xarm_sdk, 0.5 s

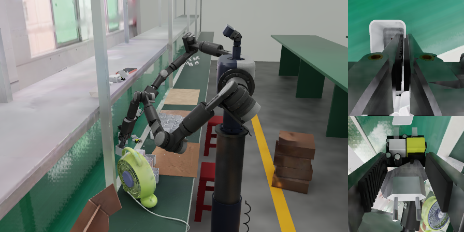R 584 -160 195, 40 69 -61, -86 4 -51, 41. L 613 94 81, 33 -13 -93, -37 -93 0, 2. Camera 84 1706 874, 13 -93 -34, -99 -14 0
right.set_servo_cartesian([583.5, -159.7, 194.8, -139.9, 37.0, -65.5])
right.set_gripper_position(464)
left.set_servo_cartesian([612.9, 93.9, 80.6, -179.8, -20.8, -21.6])
left.set_gripper_position(17)

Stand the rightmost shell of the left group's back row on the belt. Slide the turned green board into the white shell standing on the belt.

right.set_servo_cartesian([590.7, -42.4, 160.4, -167.2, 49.0, -97.4])
right.set_gripper_position(318)
left.set_servo_cartesian([612.7, 94.0, 80.6, -179.8, -20.8, -21.6])
left.set_gripper_position(0)
